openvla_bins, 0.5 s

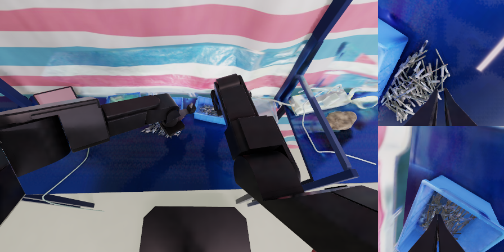R 130 -78 709, 5 17 98, 23 96 -18, 0. L -66 24 670, 2 49 87, 54 73 -42, 9. Base. Camera 623, -1 -50 -87

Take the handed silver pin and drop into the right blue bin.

121 130 128 127 124 130 0 128 132 129 127 128 128 22 128 128 128
